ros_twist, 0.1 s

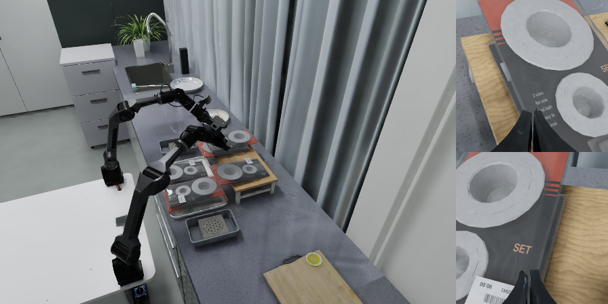R 513 18 194, 73 33 -60, 31 -94 -14, 0. L 518 190 192, 63 -47 -62, -40 -88 25, 0. Camera 84 -1063 977, 31 75 -59, 92 -38 0

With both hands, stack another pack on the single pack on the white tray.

right_twist: {linear: {x: 0.028, y: -0.002, z: -0.043}, angular: {x: 0.00, y: 0.00, z: 0.00}}
right_gripper: {position: 0.000}
left_twist: {linear: {x: 0.024, y: -0.007, z: -0.051}, angular: {x: -0.01, y: 0.01, z: 0.02}}
left_gripper: {position: 0.000}
